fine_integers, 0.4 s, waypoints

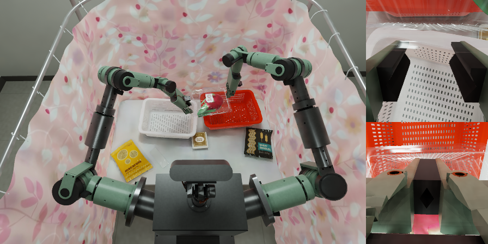R 599 -203 257, 3 2 -100, -100 -8 -3, 0. L 569 19 170, 13 -46 -88, -99 -15 -7, 37. Camera -183 29 1303, 50 2 -87, 0 -100 -3
59933,-20288,25669,-22790,21117,-122,0,56916,1917,16975,21124,-18478,6007,3704

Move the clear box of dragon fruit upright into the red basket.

61015,-26693,25446,-22848,21279,-364,0,58306,-5605,16515,20951,-18079,6428,3726
